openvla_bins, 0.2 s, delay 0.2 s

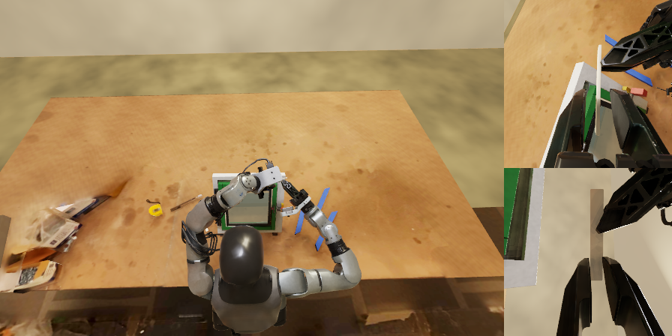R 115 50 808, -67 -72 17, 1 -24 -97, 11. L 74 50 800, 62 0 78, 29 93 -24, 23. Camera 1034, 0 -55 -84

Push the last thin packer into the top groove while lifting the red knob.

128 128 128 128 128 128 0 129 128 127 128 128 128 72
